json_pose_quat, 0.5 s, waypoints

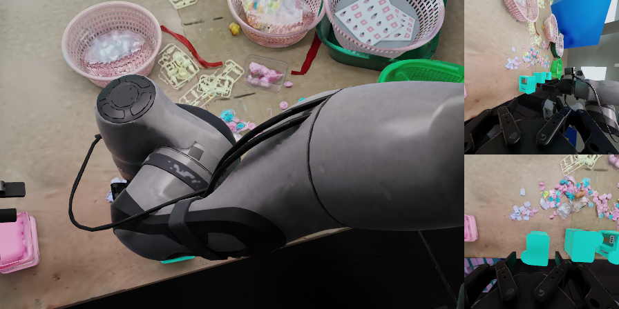R 378 37 146, 0 0 -100, 0 -100 0, 88. L 394 244 257, 0 -87 -49, 0 -49 87, 88. Camera 67 -2 955, 41 -12 -90, -27 -96 0
{"right": {"position": [0.378, 0.037, 0.146], "rotation": [0.002, -1.000, -0.001, -0.002], "gripper": 0.088}, "left": {"position": [0.394, 0.244, 0.257], "rotation": [0.503, 0.864, 0.000, -0.002], "gripper": 0.088}}

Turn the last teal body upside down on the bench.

{"done": true}
